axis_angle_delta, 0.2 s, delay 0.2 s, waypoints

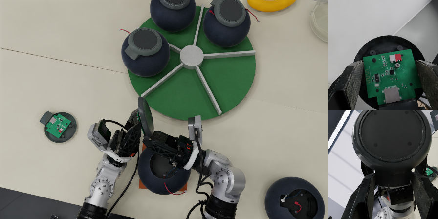R 290 44 182, 16 97 20, 63 6 -77, 38. L 323 70 211, 65 -34 68, -75 -14 65, 59. Camera 140 -23 842, 32 7 -95, 21 -98 0

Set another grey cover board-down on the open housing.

right position: 0.0 0.1 0.0; rotation: 0.08 0.42 0.90 0.3; gripper: 2.0
left rotation: 0.17 0.98 0.10 0.9; gripper: 7.6
